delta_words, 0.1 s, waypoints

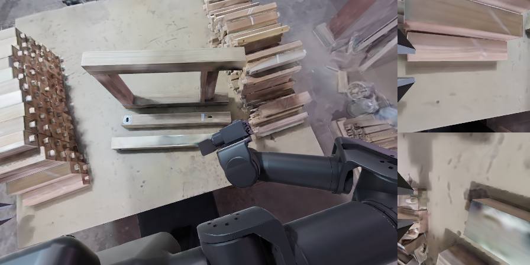R 181 632 164, 45 86 25, -38 -7 92, 31. L -640 634 -115, 52 84 17, 31 0 -95, 31. Camera 725, 1 97 25, 100 -1 0

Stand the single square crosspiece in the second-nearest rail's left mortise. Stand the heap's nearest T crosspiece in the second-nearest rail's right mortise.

R right 11 away 3 tipnear 1 cw 1 tipright 2 close 1 L left 11 down 5 away 2 ccw 1 close 1
